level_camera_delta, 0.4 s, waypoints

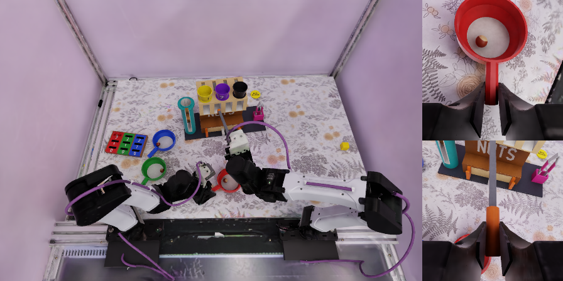R 69 783 411, -22 34 92, 94 -17 29, 18. L -15 939 325, 79 49 35, 51 -23 -83, 17. Camera 967, -2 86 50, 100 2 0

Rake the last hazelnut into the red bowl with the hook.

R500500500500500500482 L495503499502498499521
